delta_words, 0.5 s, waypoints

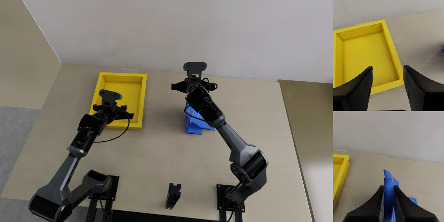R 115 651 512, 2 64 77, 100 -4 0, 12. L -182 733 440, 20 65 73, 97 0 -26, 42. Camera 1032, 2 87 50, 100 -2 0

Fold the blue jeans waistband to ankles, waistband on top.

R right 15 up 105 near 34 tipaway 12 ccw 6 tipleft 3 close 12 L right 0 open 1
